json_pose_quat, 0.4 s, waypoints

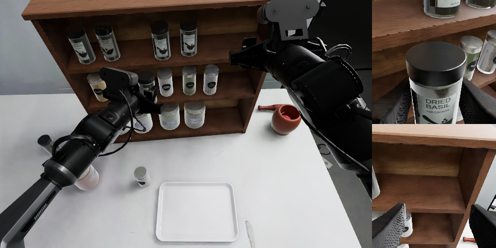R 395 -180 505, 94 -2 -33, -1 -100 5, 63. L 443 83 351, 86 -43 -29, -44 -90 3, 43. Camera 9 -3 778, 58 -2 -81, -6 -100 -2
{"right": {"position": [0.395, -0.180, 0.505], "rotation": [0.020, 0.816, 0.011, 0.578], "gripper": 0.063}, "left": {"position": [0.443, 0.083, 0.351], "rotation": [0.147, 0.784, -0.172, 0.578], "gripper": 0.043}}

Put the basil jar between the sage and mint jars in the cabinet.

{"right": {"rotation": [0.021, 0.816, 0.011, 0.578]}, "left": {"position": [0.452, 0.113, 0.455], "rotation": [0.023, 0.769, -0.028, 0.638], "gripper": 0.000}}
